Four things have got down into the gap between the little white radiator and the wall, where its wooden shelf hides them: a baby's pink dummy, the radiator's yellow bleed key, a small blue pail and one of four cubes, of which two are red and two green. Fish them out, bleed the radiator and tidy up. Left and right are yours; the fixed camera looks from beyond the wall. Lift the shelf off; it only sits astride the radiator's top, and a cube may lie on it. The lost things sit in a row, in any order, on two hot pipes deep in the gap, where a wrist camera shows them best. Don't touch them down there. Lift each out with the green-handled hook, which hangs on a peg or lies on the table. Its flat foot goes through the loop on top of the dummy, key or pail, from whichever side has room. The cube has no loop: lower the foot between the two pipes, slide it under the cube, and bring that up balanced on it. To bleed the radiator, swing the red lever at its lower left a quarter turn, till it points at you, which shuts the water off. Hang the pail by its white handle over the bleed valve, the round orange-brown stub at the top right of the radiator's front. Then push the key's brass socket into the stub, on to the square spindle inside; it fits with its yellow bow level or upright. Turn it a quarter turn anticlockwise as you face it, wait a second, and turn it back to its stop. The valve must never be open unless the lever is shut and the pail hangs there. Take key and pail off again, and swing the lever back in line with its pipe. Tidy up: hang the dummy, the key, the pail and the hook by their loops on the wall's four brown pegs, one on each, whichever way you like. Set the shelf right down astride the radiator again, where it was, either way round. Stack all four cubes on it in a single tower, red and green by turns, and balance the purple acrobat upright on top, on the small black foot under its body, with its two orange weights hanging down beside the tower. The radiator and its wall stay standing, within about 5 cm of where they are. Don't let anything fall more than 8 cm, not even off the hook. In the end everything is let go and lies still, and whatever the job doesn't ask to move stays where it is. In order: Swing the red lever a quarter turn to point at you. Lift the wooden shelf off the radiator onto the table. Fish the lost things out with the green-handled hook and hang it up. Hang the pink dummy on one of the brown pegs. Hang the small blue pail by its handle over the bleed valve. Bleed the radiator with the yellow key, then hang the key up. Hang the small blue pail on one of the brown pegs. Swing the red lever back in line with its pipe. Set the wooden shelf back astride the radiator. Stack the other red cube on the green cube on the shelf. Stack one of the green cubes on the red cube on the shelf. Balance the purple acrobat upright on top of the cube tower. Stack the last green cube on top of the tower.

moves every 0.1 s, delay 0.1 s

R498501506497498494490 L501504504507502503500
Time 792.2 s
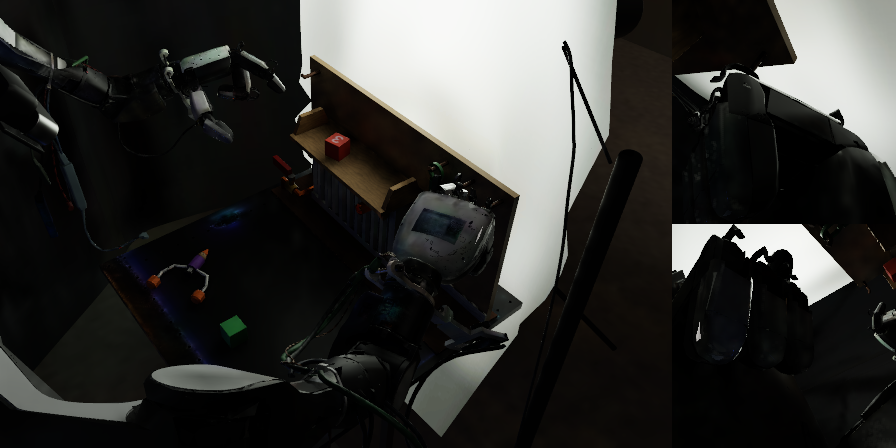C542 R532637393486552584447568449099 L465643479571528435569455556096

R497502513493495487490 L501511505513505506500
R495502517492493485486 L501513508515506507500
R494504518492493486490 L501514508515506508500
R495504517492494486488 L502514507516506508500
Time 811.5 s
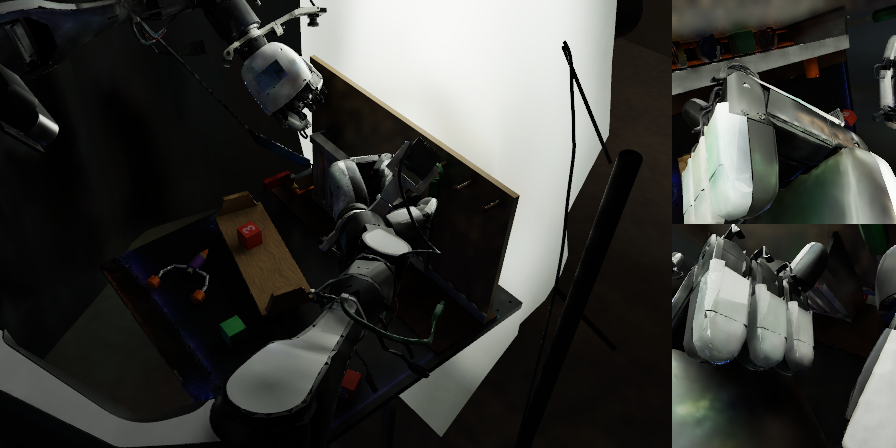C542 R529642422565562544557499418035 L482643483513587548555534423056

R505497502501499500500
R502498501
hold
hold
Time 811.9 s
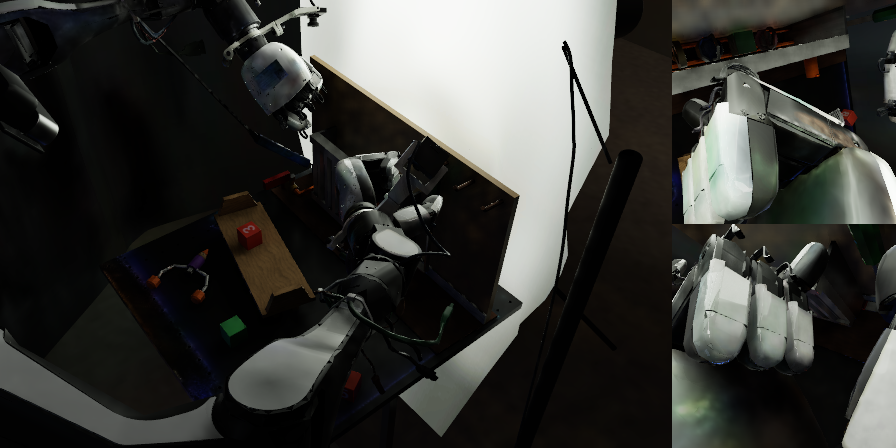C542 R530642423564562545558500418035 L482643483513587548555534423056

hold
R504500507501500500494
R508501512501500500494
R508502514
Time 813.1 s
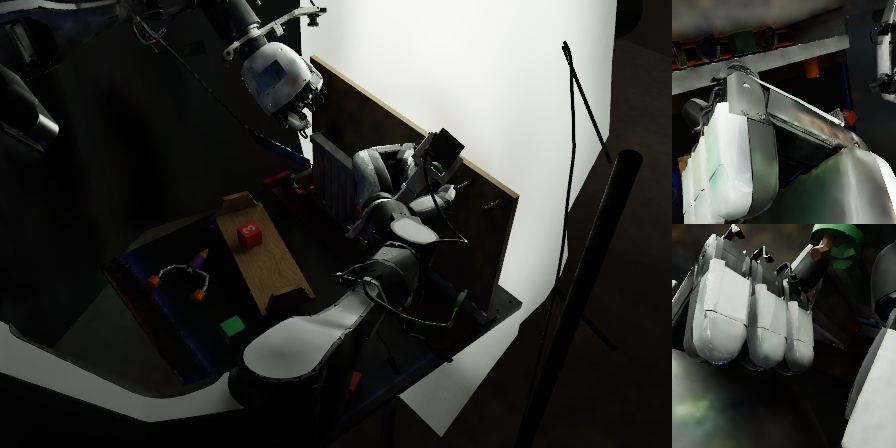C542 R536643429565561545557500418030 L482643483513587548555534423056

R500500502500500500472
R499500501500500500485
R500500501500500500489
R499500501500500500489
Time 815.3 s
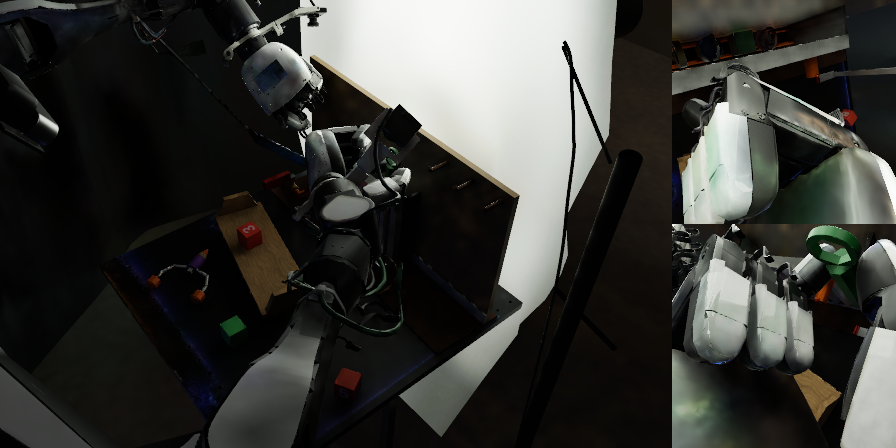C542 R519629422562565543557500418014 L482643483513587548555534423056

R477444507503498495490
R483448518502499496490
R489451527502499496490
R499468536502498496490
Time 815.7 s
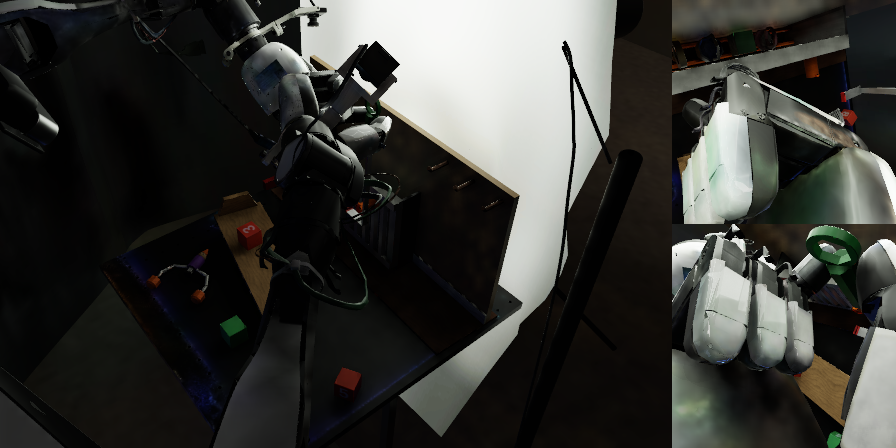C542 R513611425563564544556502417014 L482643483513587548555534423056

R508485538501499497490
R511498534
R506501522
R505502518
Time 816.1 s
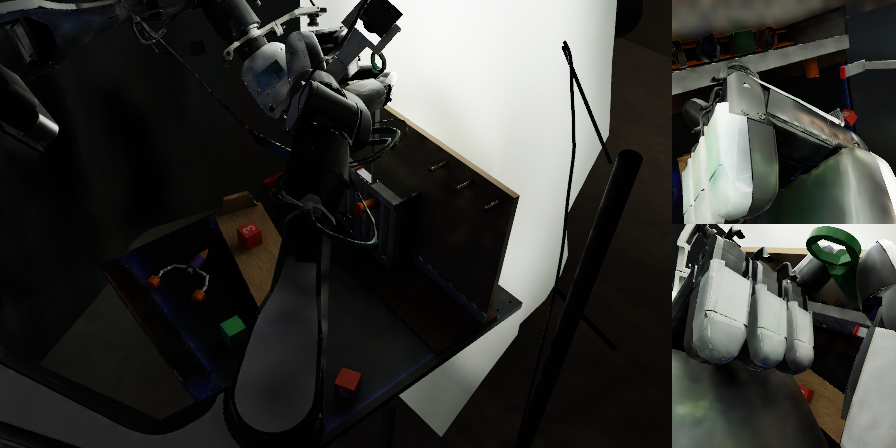C542 R516604437565561545557501418014 L482643483513587548555534423056

R507503517
R509504515
R507503512
R506503510
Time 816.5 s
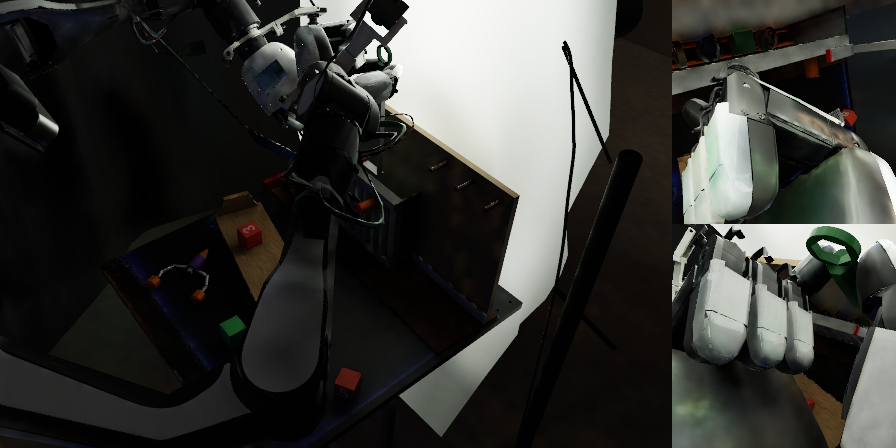C542 R518605443565561545557501418014 L482643483513587548555534423056

R505502509
R505502507
R504501505
R504502505
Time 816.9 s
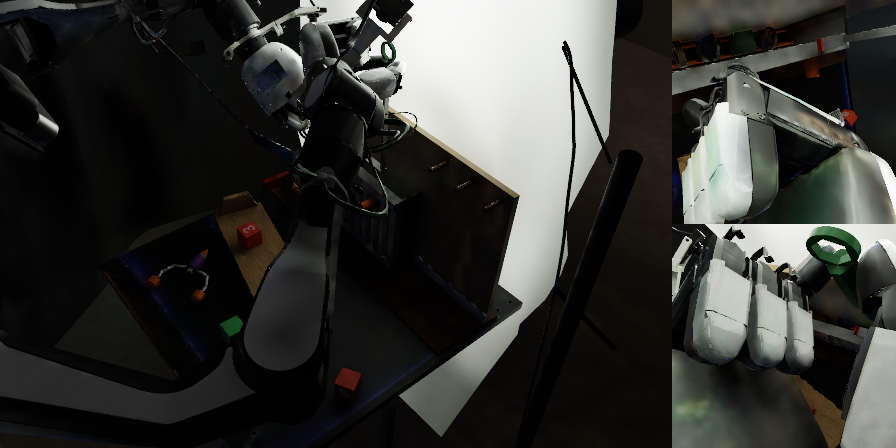C542 R519606446565561546557501418014 L482643483513587548555534423056

R504503506
R503503505
R502502502
hold
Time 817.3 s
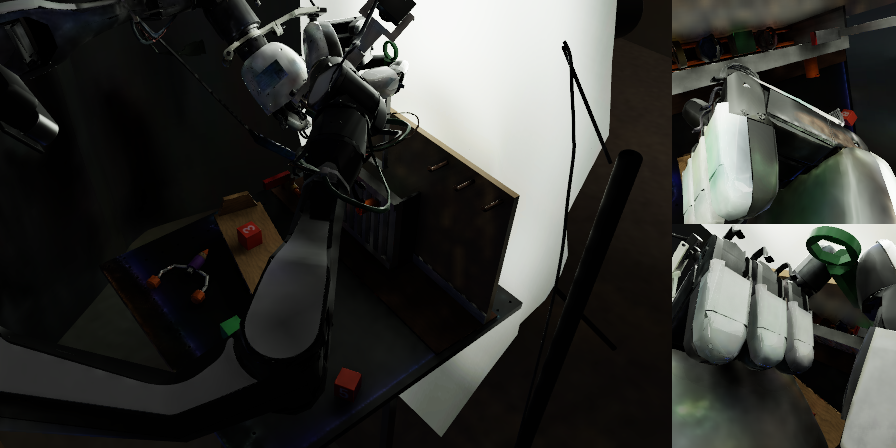C542 R520606448564561546557501418014 L482643483513587548555534423056

R502500499
R502500499
R502500499
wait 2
R508510503
R514519506501500501490
R513532502
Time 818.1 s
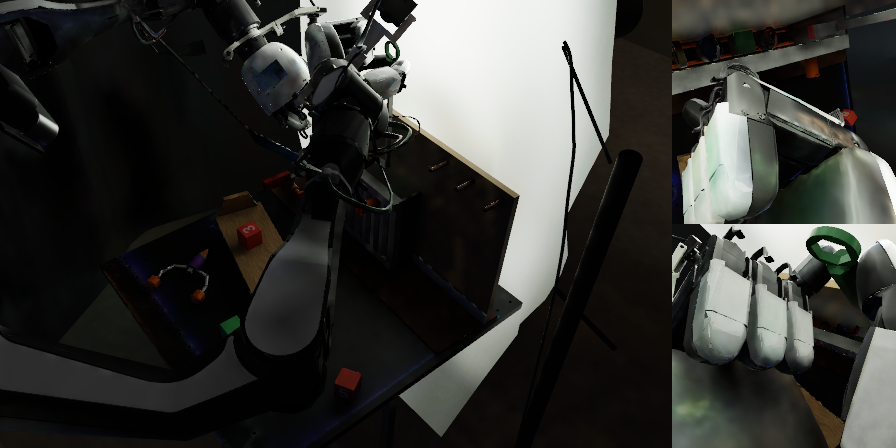C542 R522608449565560547558501418014 L482643483513587548555534423056

R508538497
R504535495
R507532488
R511527482
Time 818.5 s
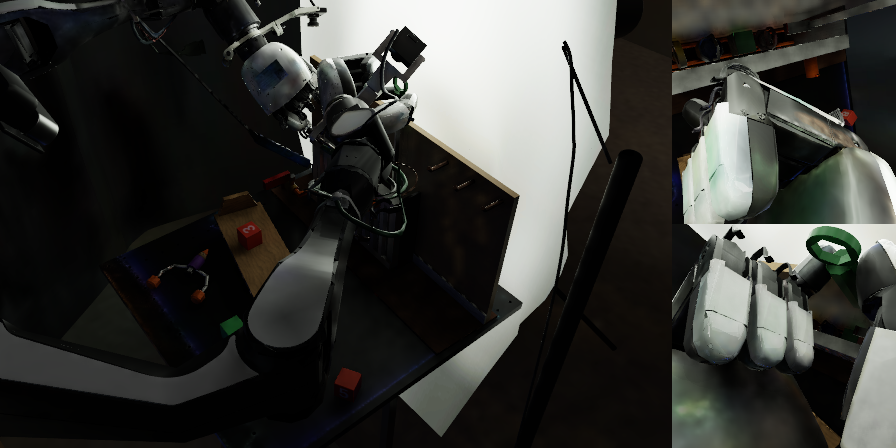C542 R525621449564560547558501418014 L482643483513587548555534423057

R512521482
R508519488
R503518495
R500518499
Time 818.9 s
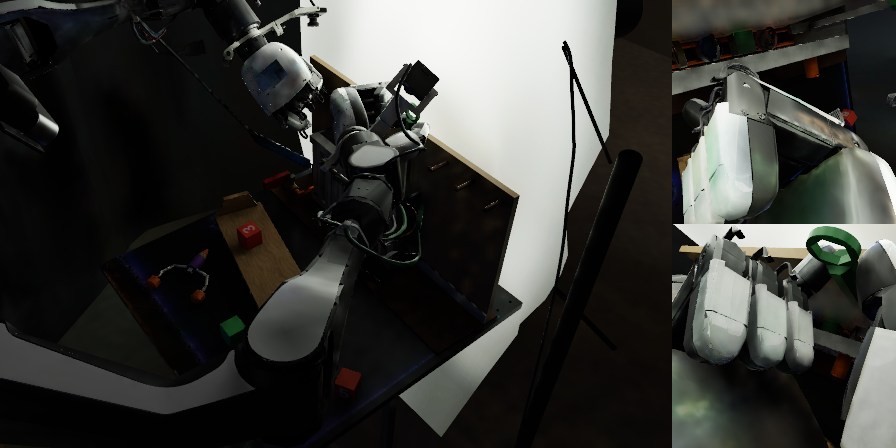C542 R529628443565561546557502418014 L482643483513587548555534423057

R499515500
R499511500
R499509500
R499508501
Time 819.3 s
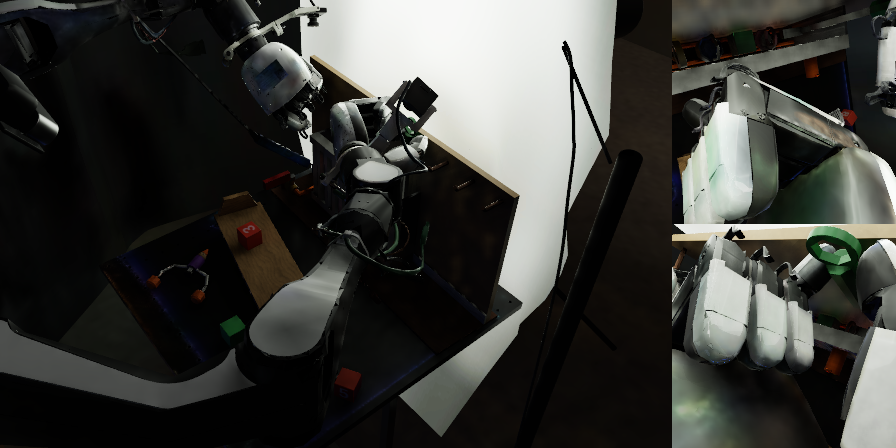C542 R529633443564561546557502418014 L482643483513587548555534423057

R498508501
R498508501
R498508501
R499505501
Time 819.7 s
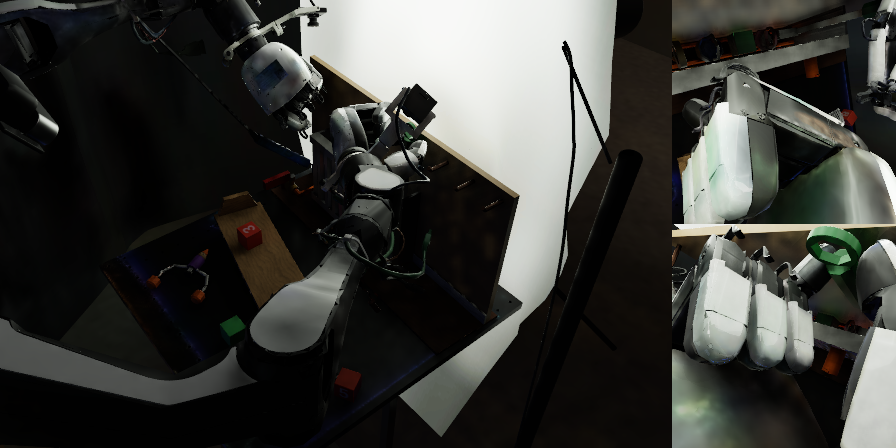C542 R529635443564561546557502418014 L482643483513587548555534423057

R499502501
hold
hold
hold
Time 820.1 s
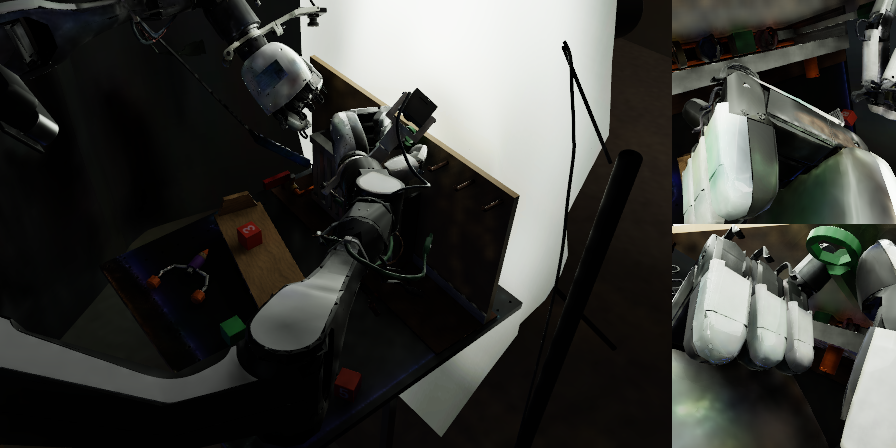C542 R529637443564561546557502418014 L482643483513587548555534423057

hold
R494498507
R489496514
R485495519
R484496521
R490491513 L497503490498505495500
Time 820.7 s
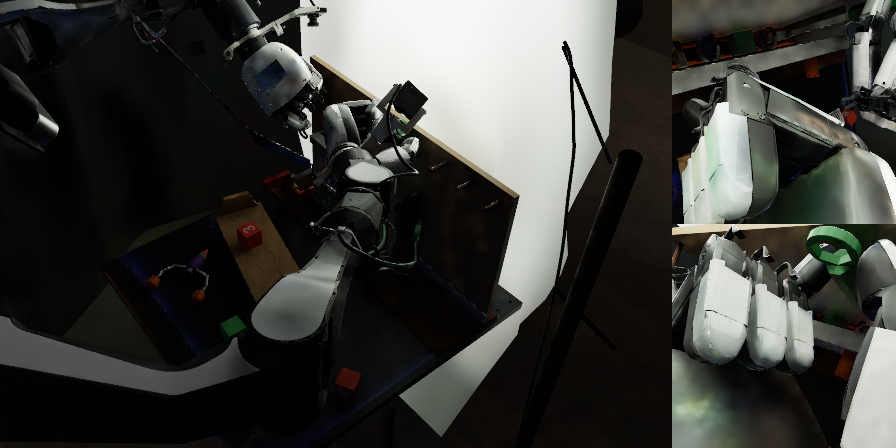C542 R525636448564562546557502418014 L482643483513587548555534423057

R495484505 L495506481497511489500
R499470500 L491508476496513489500
R502462498 L486509482497510491500
R501466499502500497490 L489506490498506493500
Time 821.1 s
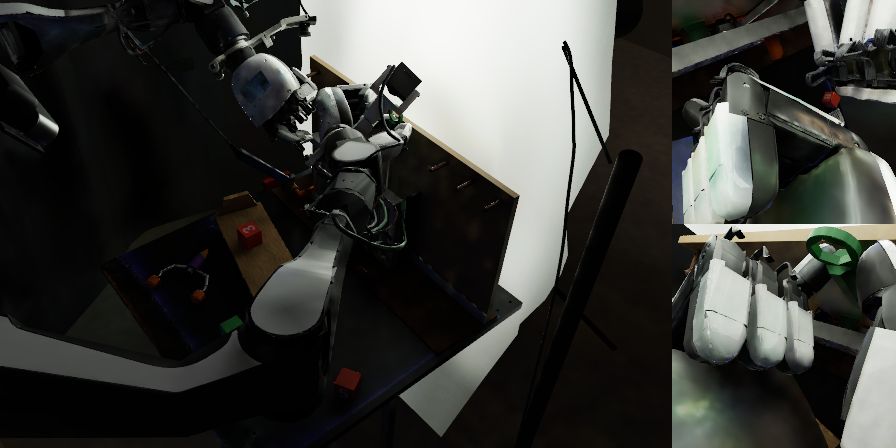C542 R524630450563563545556502417014 L483644473532585541545524414057

R500466500501500497490 L490505489498507493500
R499464500 L492504484497509492500
R500466501 L491505485497508494500
R499464502 L491506485497508494500
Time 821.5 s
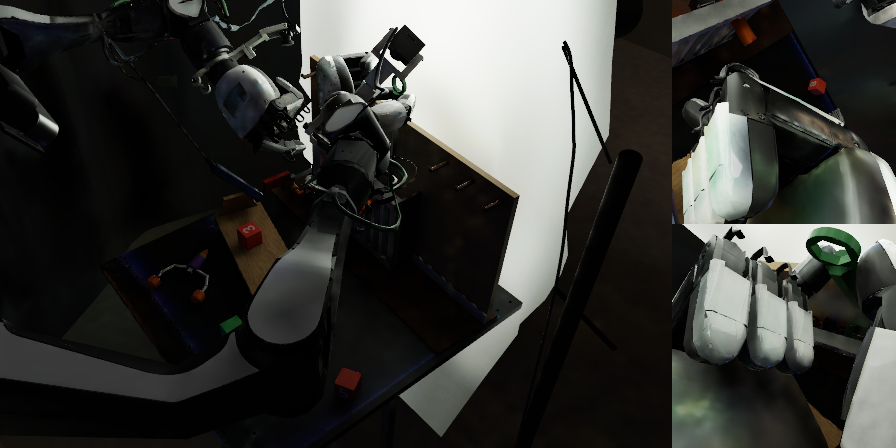C542 R524616450564562545556502417014 L481645466548581533536516408057

R498464502 L493505483497510492500
R498466502 L493505485498508493500
R499463502 L492506485498508494500
R499463501 L493505482497510492500
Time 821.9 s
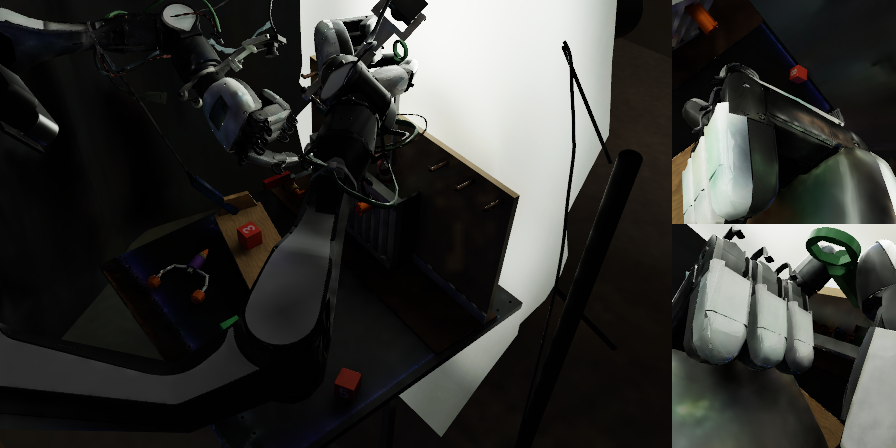C542 R524606450564562545556502417014 L479646461560576525526511404057

R500466501 L493505484497508494500
R487479493502493499490 L494507480497510493500
R475493485501486500490 L495506474497513490500
R470501478499483501490 L493508472496514490500
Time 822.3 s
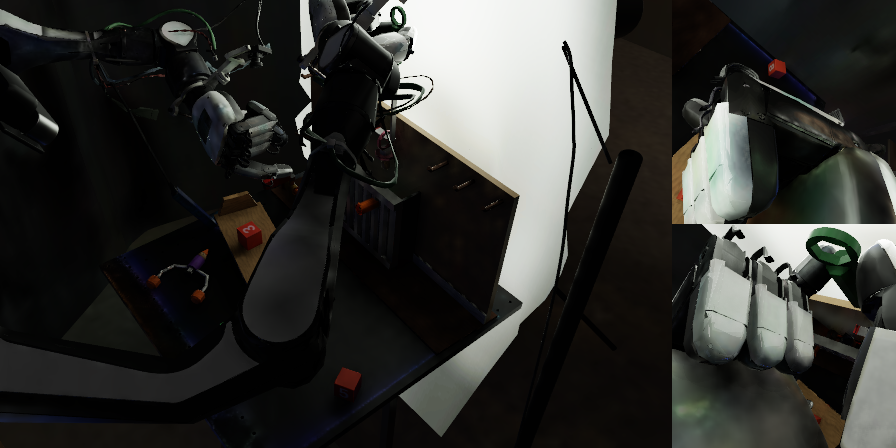C542 R520595449562560550561502421014 L478647453572568514513506401057

R472501476499484501490 L493508473496514490500
R474499477500484501490 L494508474496513491500
R474500479501484501490 L495508475497513492500
R480505483500484501490 L497506483498509495500
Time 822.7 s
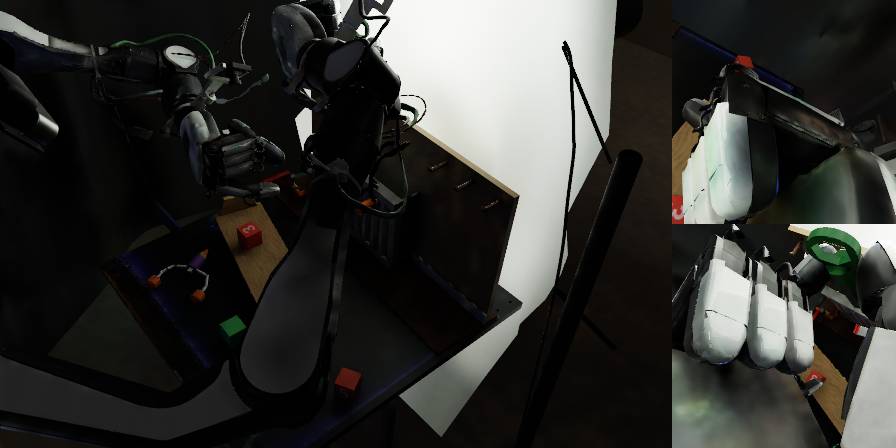C542 R508596442549561563578501438014 L475649444583555497495501400057

R484509486499484501490 L499505489498505498500
R485509489498484502490 L501502495
R485508491499484501490 L500501498
R485507492499483501490
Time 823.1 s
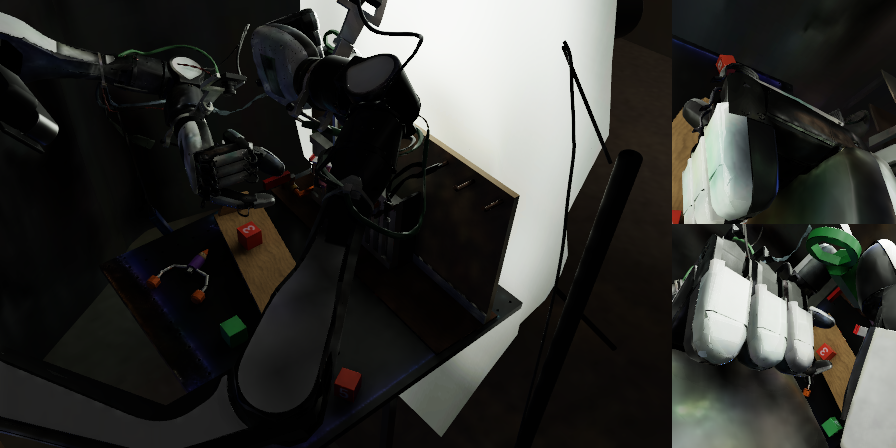C542 R500598437533561572591501458014 L475650440585552490489500401057

R484508492499483501490
R490505496499490501490
R491504496499491501490
R490503496500490500490
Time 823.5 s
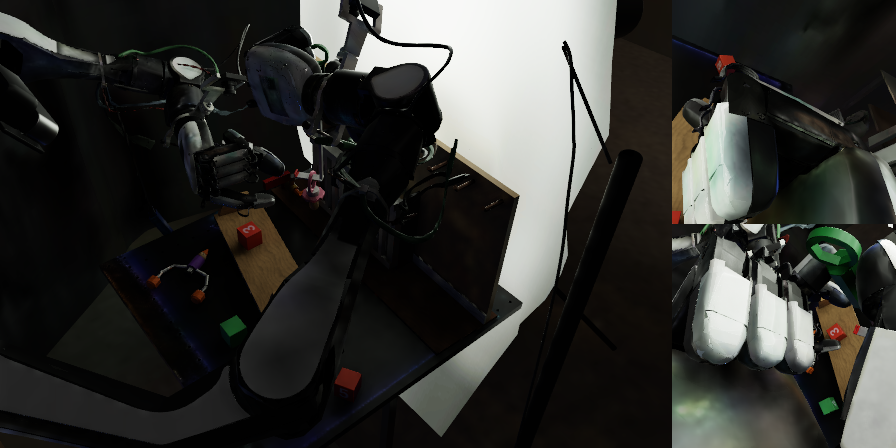C542 R496600434519562576597501475014 L475650440585552490489500401057

R490503495500490500490
R494502497500494501490
R495502498500495501490
R494502498500494500490
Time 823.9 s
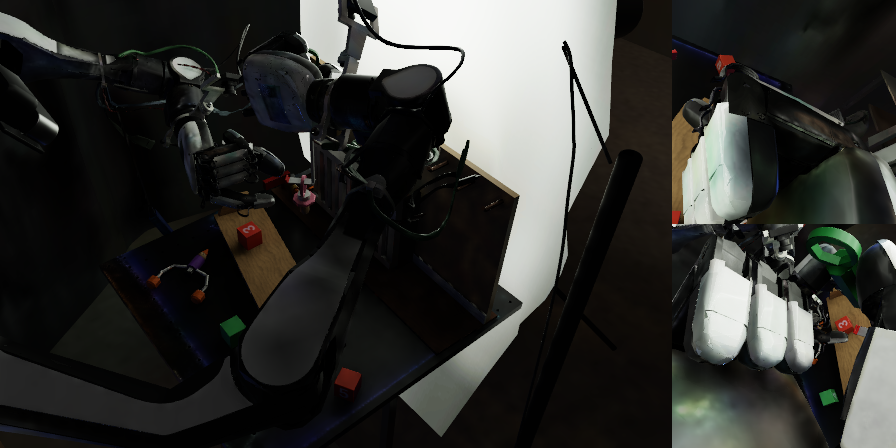C542 R493601432510561578599502486014 L475650440585552490489500401057

R493502497500493500490
R493502497500493501490
R494502498499494501490
R495501499499495500490
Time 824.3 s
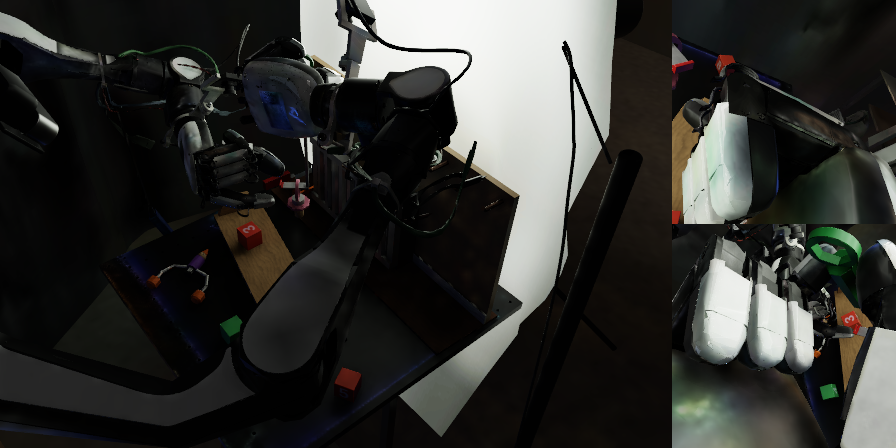C542 R491602431503561579600502494014 L475650440585552490489500401057

R497500500
hold
hold
hold
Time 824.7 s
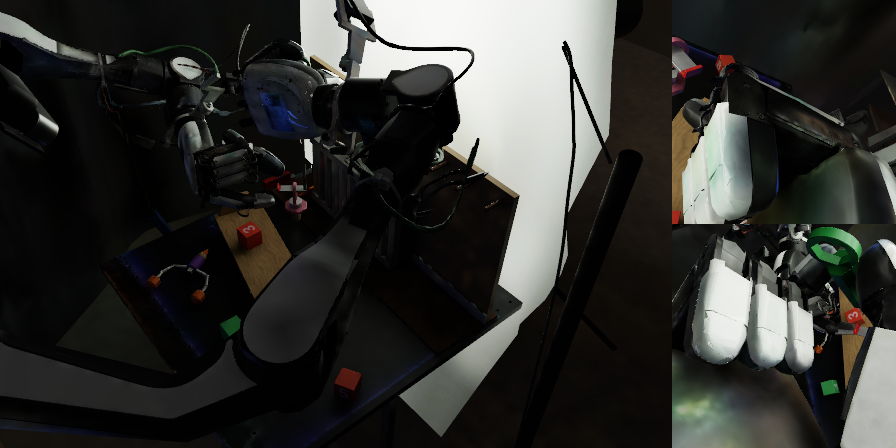C542 R490603431501562578600501498014 L475650440585552490489500401057

hold
L504504486
L508507474
L509508469
L506505478
L509506489500500500490
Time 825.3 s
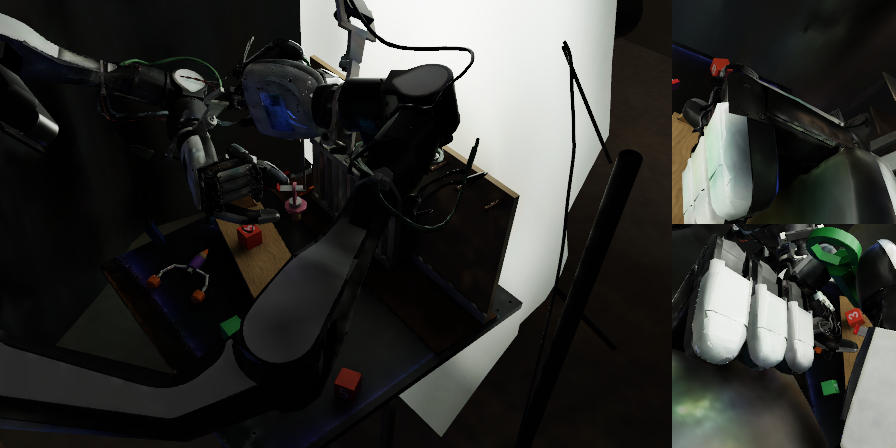C542 R490603431501562578600502498014 L477652433585552490489500401057

L512508496500500500490
L514509498500500500495
L509506497
L508505496500500500486
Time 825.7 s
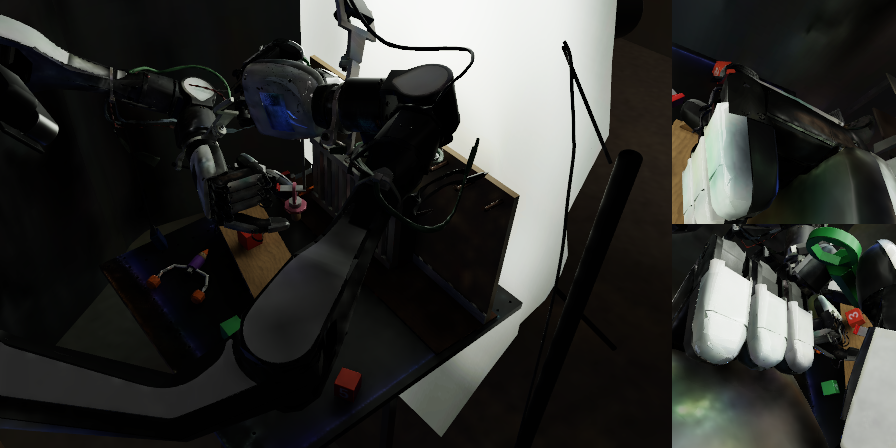C542 R490602431501562578600502498014 L481655431585552490489500401052

L508504497500500500486
L508504498500500500491
L508505498
L508505498
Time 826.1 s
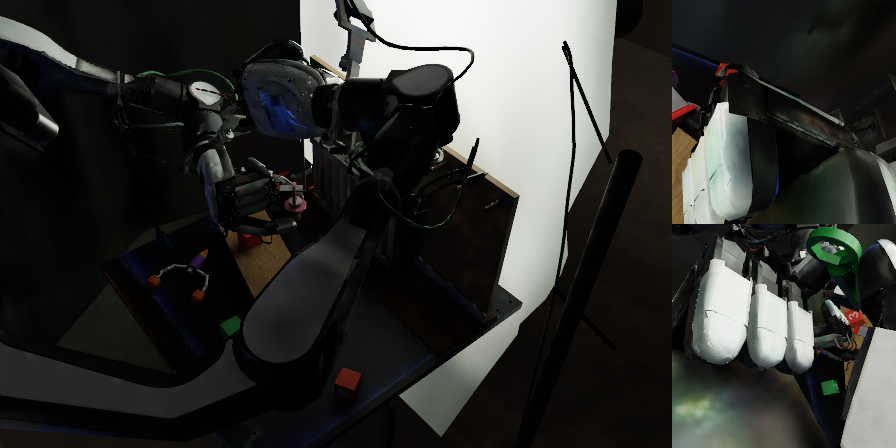C542 R490602431501562578600502498014 L483656431585552490489500401038

L508505497
L505503497
L503502497500501500463
L501501498500501500463
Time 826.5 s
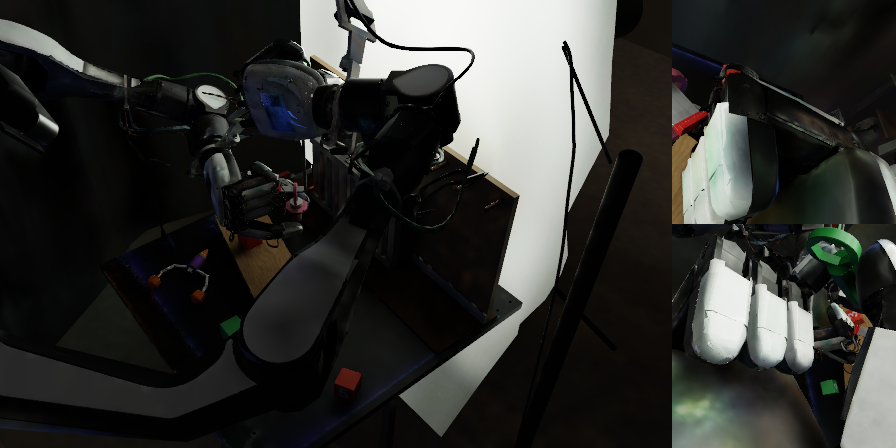C542 R490603431501562578600501498014 L485657430585552490489500401031

L501500499500500500478
L501500500500500500492
L501500500500500500492
L501500500500500500492
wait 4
L500495501
L500489503501499499492
